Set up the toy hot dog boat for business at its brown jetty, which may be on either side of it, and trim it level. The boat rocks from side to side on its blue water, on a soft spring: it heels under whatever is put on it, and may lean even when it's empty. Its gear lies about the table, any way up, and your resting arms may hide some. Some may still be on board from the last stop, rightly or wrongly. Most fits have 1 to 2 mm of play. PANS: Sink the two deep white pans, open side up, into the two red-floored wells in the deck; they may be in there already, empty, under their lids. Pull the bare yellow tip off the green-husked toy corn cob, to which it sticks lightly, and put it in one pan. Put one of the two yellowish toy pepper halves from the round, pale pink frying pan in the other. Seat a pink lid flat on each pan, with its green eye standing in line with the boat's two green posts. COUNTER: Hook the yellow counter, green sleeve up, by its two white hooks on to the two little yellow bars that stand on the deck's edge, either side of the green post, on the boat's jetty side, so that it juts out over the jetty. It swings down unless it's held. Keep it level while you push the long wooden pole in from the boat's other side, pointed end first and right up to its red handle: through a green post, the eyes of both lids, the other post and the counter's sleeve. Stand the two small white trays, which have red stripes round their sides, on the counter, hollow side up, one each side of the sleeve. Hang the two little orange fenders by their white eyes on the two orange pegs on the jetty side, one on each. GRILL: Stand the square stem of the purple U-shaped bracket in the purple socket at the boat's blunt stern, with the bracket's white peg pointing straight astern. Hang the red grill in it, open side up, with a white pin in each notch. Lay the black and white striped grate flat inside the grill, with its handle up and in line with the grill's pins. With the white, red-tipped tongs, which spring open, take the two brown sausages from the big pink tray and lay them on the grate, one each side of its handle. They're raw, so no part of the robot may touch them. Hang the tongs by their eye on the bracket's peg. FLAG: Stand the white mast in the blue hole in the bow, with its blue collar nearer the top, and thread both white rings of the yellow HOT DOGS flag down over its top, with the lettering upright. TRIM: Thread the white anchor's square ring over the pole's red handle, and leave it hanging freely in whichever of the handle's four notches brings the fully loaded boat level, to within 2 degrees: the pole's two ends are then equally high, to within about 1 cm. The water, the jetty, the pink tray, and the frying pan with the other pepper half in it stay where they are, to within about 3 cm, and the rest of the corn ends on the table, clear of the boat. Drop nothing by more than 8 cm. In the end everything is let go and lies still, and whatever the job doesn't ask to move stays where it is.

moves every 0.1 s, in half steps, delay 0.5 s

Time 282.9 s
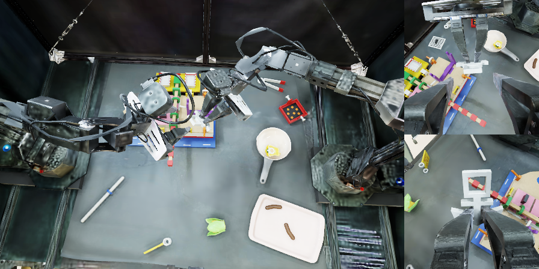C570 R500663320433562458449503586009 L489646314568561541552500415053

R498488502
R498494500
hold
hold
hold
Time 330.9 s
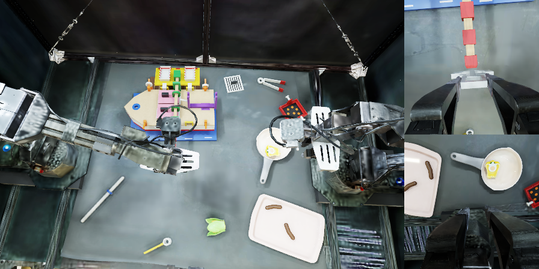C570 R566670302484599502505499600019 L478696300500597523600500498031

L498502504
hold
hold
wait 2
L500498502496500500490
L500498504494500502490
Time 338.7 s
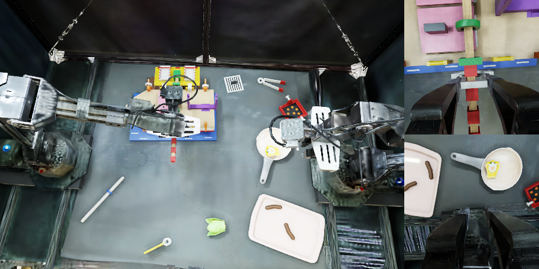C570 R566670302484599502505499600019 L478704330499594533600501500031

L496506494
L496502494
L498502496
hold
hold
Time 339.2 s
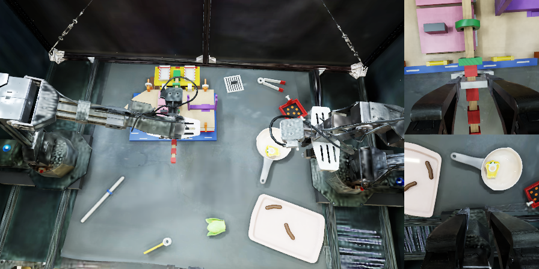C570 R566670302484599502505499600019 L478704329499594535600501500031

hold
L500500498498500500515
L500500500500500500515
L500500500500500500511
hold
hold
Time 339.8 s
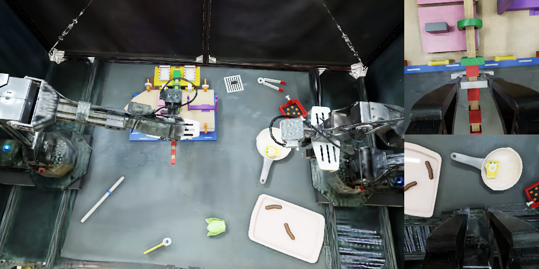C570 R566670302484599502505499600019 L478704329499594535600501499031

hold
hold
L500484496
L501464488
L505438478
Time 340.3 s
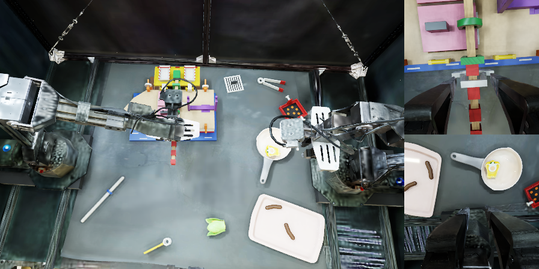C570 R566670302484599502505499600019 L478705328499594535600501499044

L509414468
L509430476500502494500
L509458486
L508478494
L508484498
L508484498
L508484498
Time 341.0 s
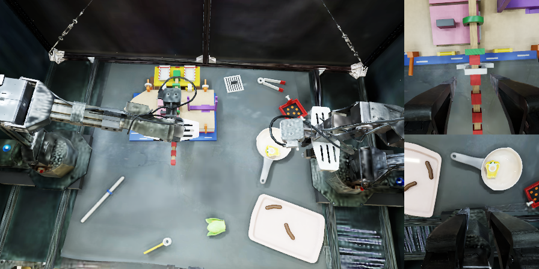C570 R566670302484599502505499600019 L477697325496593535600504501044

L506488498
L504492498
L502496500
hold
hold
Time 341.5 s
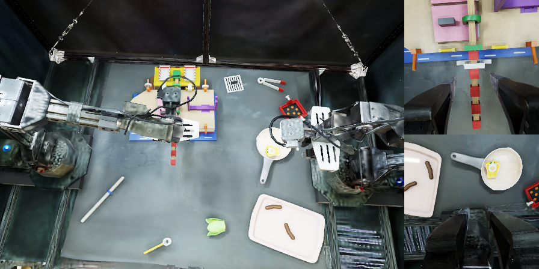C570 R566670302484599502505499600019 L477694324498594535600503500044

hold
R475490513 L488494497496508504500
R451480528502500498500 L476490493496518508500
R447476528 L472492495496516508500
R443478533502500498506 L468492493496518508500
R436478537502500498506 L464488492494522510500
R430478543502500498500 L462484492492524510500
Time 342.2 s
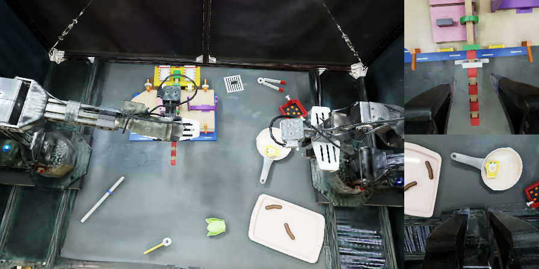C570 R566670302484599502505499600019 L478693324499594535600502499044

R453484530 L472494495496516506500
R453488532502498498505 L472496495496516506500
R446490541502498498505 L468492493494520508500
R436492549502498498500 L464490492494524508500
R454492536 L472496495496516506500
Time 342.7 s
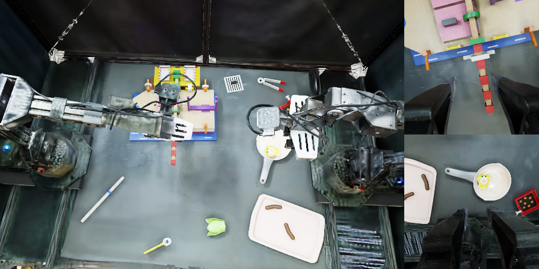C570 R553667309487599503505498600025 L473688323501595531598505482044

R456496538502500498500 L470498495496516508500
R448498546 L468496491494522508500
R440502555502498498500 L463494490494524508500
R458498542 L472498495496516506500
R460500542500498500507 L472500493496516506500
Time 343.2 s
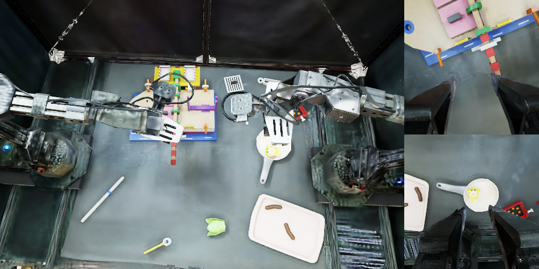C570 R542666317491599503504497600029 L468684321503596527594507466044

R456506548500498500507 L468500491496522508500
R451510558 L464498492494526508500
R464504542500500500500 L472502493496518506500
R466504544500500500505 L472502493496516506500
R464510550500498500505 L470502493496520508500
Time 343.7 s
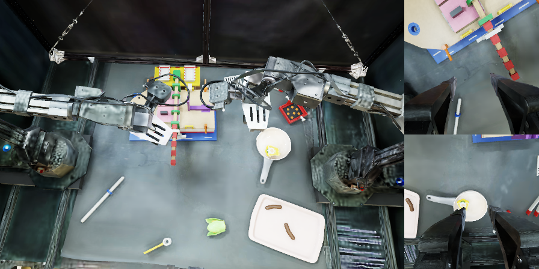C570 R531669326494600503503497600031 L462680319504597524587508452044

R459518560 L466500492496524508500
R470508545 L474504493496518506500
R472510545502500502500 L474506491496518506500
R470514551502498502500 L470506491496522506500
R467522562500498500500 L466504492496526506500
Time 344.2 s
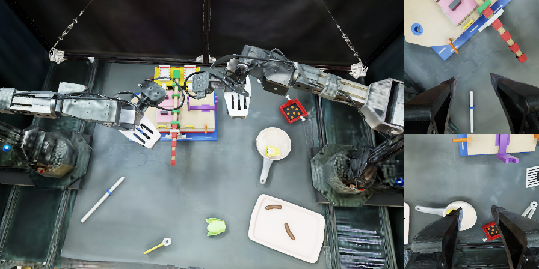C570 R522674336497600502502498600038 L457677318506598520577508437044

R478510549 L474508493496518506500
R489522531 L470508491496522508500
R495540518502498502500 L463506488496530508500
R498536510 L467506489496524506500
R502516504 L465506488496528504500
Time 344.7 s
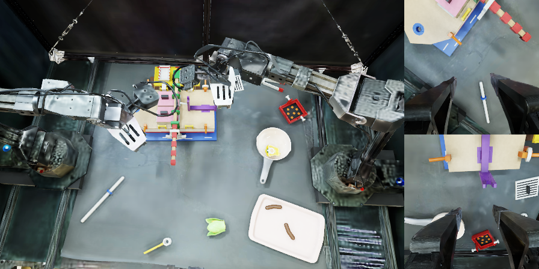C570 R514682347500600501501499600040 L451674316508598516565507424044

R504496502 L459506488494536506500
R502484496 L453506484494542506500
R500478490 L453508484494540504500
R500478490 L469512489496524504500
R500478492 L475510489496522504500
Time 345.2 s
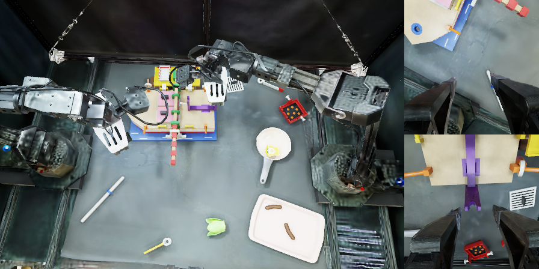C570 R512691353501600501500499600040 L445672314511599512548505412044

R498478494 L475508489498526504500
R498480494 L475506489498526502500
R498478494 L479510489498522504500
R498478494 L484514491498516504500
R498480494 L486516491498514506500
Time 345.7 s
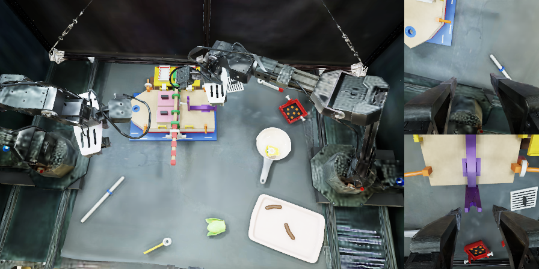C570 R512692353502600501500499600040 L437670312515599505521502402044

R500482496 L486518493498514506500
R500484498 L488518493498514506500
R500490498 L488518493498512506500
R500496500 L490518494498508508500
L494518494498504508500
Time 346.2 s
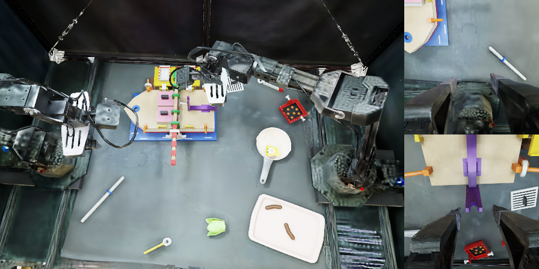C570 R512692353502600501500499600040 L432668310518598502504501400044

L498518496498502508500
L500518496498500508500
L500518498498500508500
L500518498498500508500
L500514500500500506500
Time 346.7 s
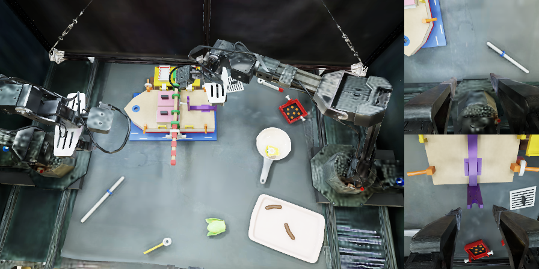C570 R512690352500600501500499600040 L430668309519598500495501400044

L502508500
L502504500
hold
hold
hold
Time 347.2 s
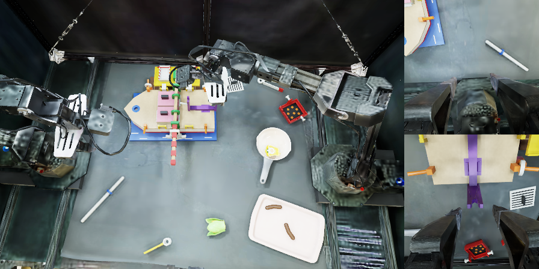C570 R512690352500600501500499600040 L429669309517599499494500400044

R500514498498500502506
R498526496498500504506
R500538496
R500538498
R500530500
R502528500
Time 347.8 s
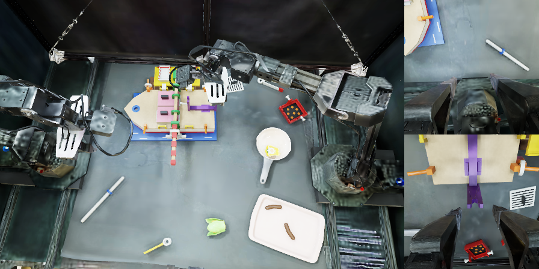C570 R512690352500600501500499600041 L429670309516599499494500400044

R502528500
R502528500
R502530500
R502530500
R504532500
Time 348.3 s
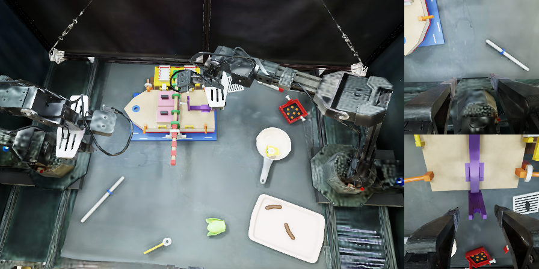C570 R511695352498600501500499600045 L429670309516599499494500400044

R504532502
R504534500
R504528500
R506526500
R504522500
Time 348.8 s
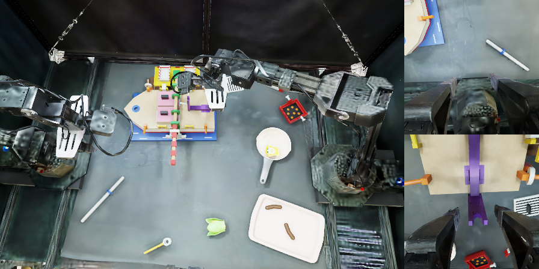C570 R511697352497600502500498600045 L429670309516599499494500400044

R504522500
R504522500
R504518500
R504510502
R502504502
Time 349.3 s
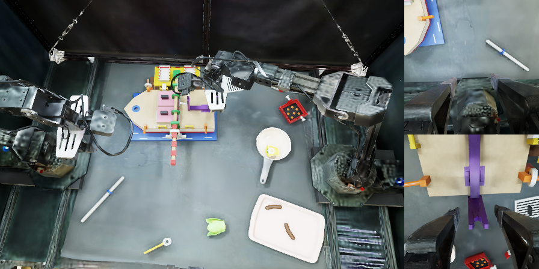C570 R511699352496600502500498600045 L429670309516599499494500400044

hold
hold
hold
hold
hold
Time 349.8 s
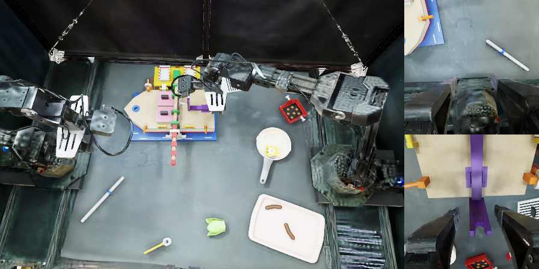C570 R511701352498600501500499600045 L429670309516599499494500400044

R502500502500502500464
R500500502500500500464
R500500502500500500477
R500500500500500500489
R500500500500500500489
R500500500500500500489
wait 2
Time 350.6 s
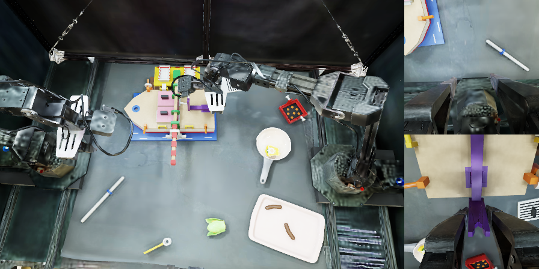C570 R512702352498600501500499600021 L429670309516599499494500400044

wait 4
R496484502502500502490
R494470502
R494460502
R494454502
R496452502
R494448502502500506490
R492440502504508506490
R492434502504516506490
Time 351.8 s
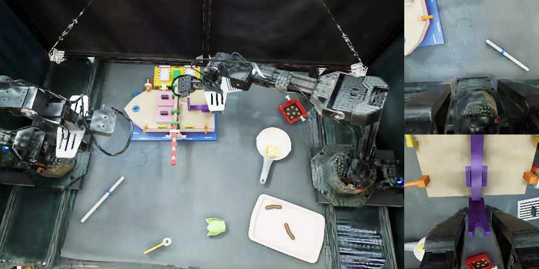C570 R512701352499600500500500600021 L429670309516599499494500400044

R486442503504528506490
R482454503504538506490
R480462499502542504490
R478468497502540504490
R478476495502540502490
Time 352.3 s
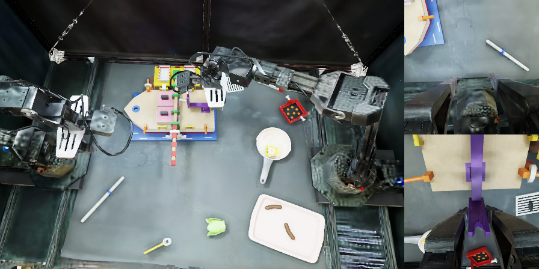C570 R512695352500600499503501600021 L429670309516599499494500400044

R476478493502540502490
R478478493502540502490
R478476495502540502490
R478478495502542502490
R478478495502542502490
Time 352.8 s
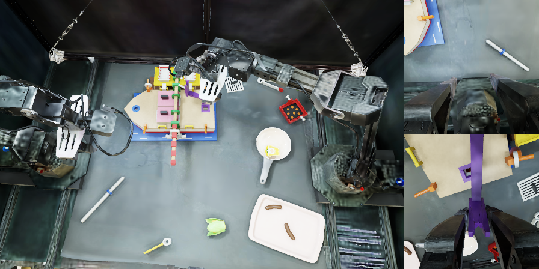C570 R509689352499600501533500594021 L429670309516599499494500400044

R480476493502540502490
R480476493502540502490
R480476493502542502490
R480478495502542502490
R484480499502542500490
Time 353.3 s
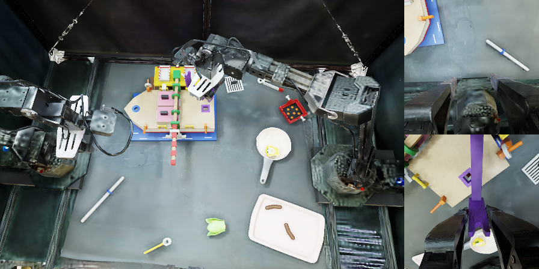C570 R506686352500600500564499577021 L429670309516599499494500400044

R488484501502542500490
R488484501502542500490
R486480499504542500490
R488480499504526502490
R492484496504510502490
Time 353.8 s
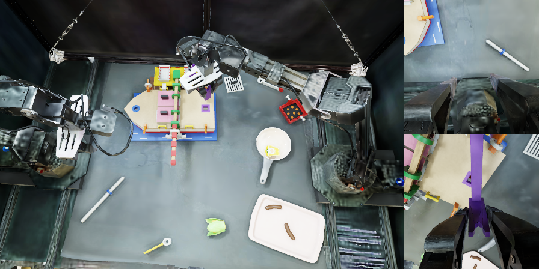C570 R504684352501600500586499551021 L429670309516599499494500400044

R492488496
R492488496
R492488496
R492488496
R494492496
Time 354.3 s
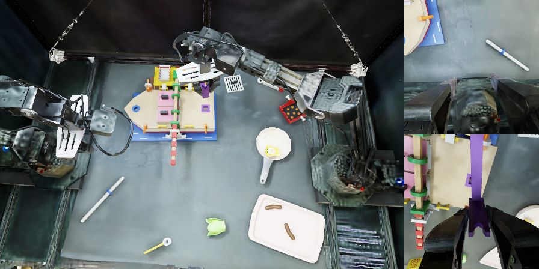C570 R503682353503600500597497524021 L429670309516599499494500400044

R496494496
R498494500
hold
hold
R498494500500516500490
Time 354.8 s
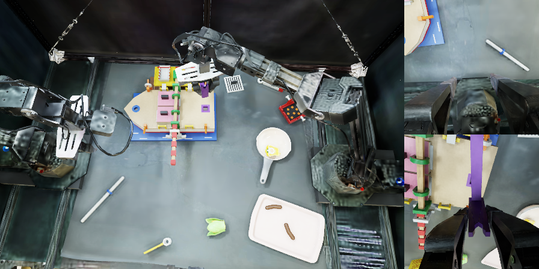C570 R502682353503600501597497524021 L429670309516599499494500400044

R494490500500532500490
R492490500500540500490
R492494498500542498490
R492494498500542498490
R492496496500540498490
R492494496500540498490
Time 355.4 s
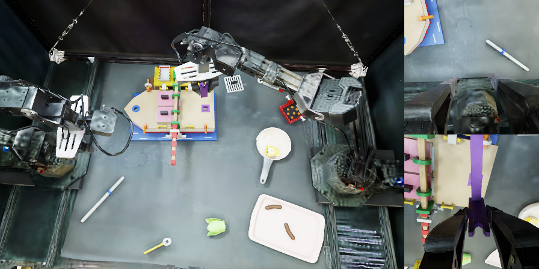C570 R501680352502600501598498517021 L429670309516599499494500400044

R492494498500542500490
R494494498500542500490
R494494498500542498490
R494496498500540498490
R494496498500540498490
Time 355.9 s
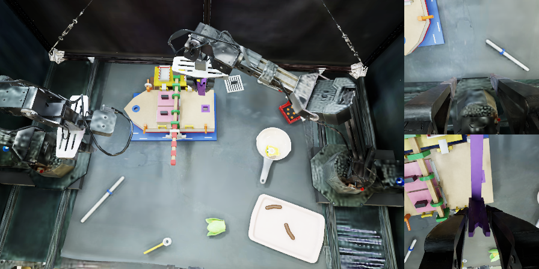C570 R499678352502600501598498483021 L429670309516599499494500400044

R494498498500542498490
R496502498500542498490
R496506498500542498490
R496508498500542498490
R496518496500542496490
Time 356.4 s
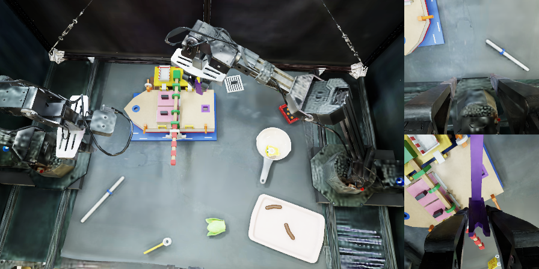C570 R497675352503600501587498450021 L429670309516599499494500400044

R496526496500540496490
R496532498500540496490
R496536498500540496490
R498538498500542496490
R498540498500542496490
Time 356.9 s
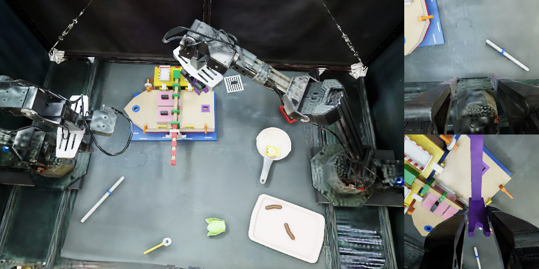C570 R496675352503600501561499421021 L429670309516599499494500400044

R498542498500542496490
R498542498500538496490
R500534498500526496490
R502534498500516496490
R504536496498510496490
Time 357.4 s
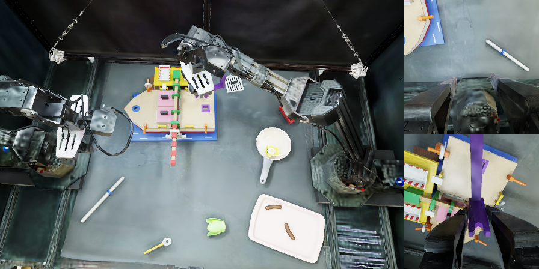C570 R494679353503600501534500406021 L429670309516599499494500400044

R504532496498510496490
R506526496498508496490
R506524496498506496490
R506522496498506498490
R506522496500506498490
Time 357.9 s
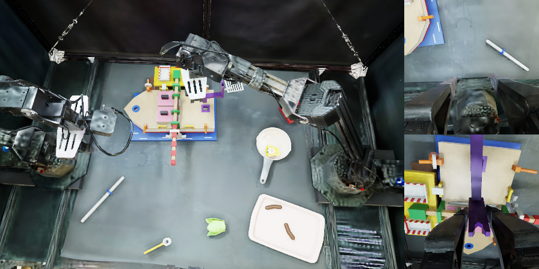C570 R493685353503600502511501401021 L429670309516599499494500400044

R506518496500506498490
R506508494
R506500494
R506500496
R506498496
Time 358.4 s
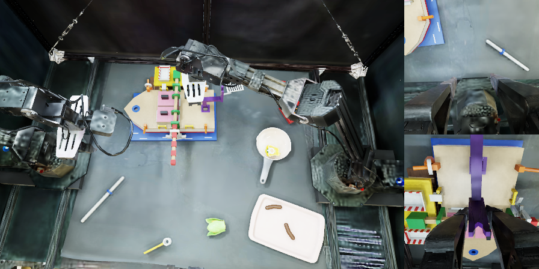C570 R493690353504600501505501400021 L429670309516599499494500400044

R504496496
R504494498
R502496498
R500496500
hold
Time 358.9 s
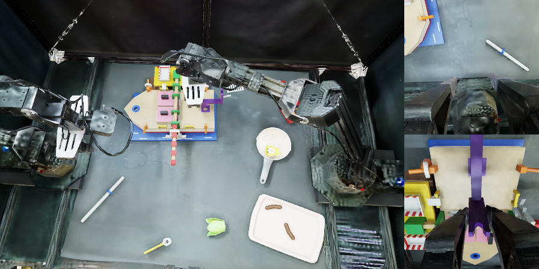C570 R493692353504600501502501400021 L429670309516599499494500400044

hold
hold
R502504500
R500508498
R500510498
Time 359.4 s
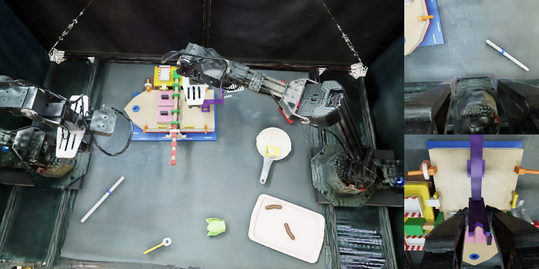C570 R494692353504600501503501400021 L429670309516599499494500400044

R500512500
R500512500
R500508500
R500506500
hold
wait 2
